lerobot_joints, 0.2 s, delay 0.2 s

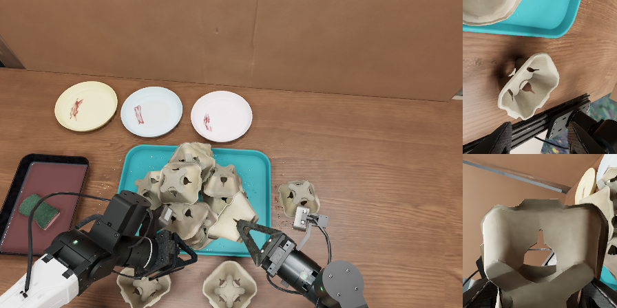R joints 21 36 15 18 -34 72, 219 -67 257, 57 82 -5, 21 -20 -96, 61. L joints -27 64 38 -36 37 -51, 174 46 142, 5 -71 -70, 23 -68 70, 39. Camera 51 -42 847, 47 2 -88, 7 -100 2
{"right_j1.pos": 21.1, "right_j2.pos": 35.5, "right_j3.pos": 14.6, "right_j4.pos": 17.8, "right_j5.pos": -34.2, "right_j6.pos": 72.2, "right_grip.pos": 65, "left_j1.pos": -27.1, "left_j2.pos": 64.3, "left_j3.pos": 37.6, "left_j4.pos": -35.8, "left_j5.pos": 37.1, "left_j6.pos": -51.2, "left_grip.pos": 41}

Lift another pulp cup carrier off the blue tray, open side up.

{"right_j1.pos": 26.9, "right_j2.pos": 38.7, "right_j3.pos": 13.7, "right_j4.pos": 21.2, "right_j5.pos": -27.4, "right_j6.pos": 74.3, "right_grip.pos": 22, "left_j1.pos": -19.6, "left_j2.pos": 67.1, "left_j3.pos": 46.8, "left_j4.pos": -47.4, "left_j5.pos": 46.6, "left_j6.pos": -61.2, "left_grip.pos": 41}
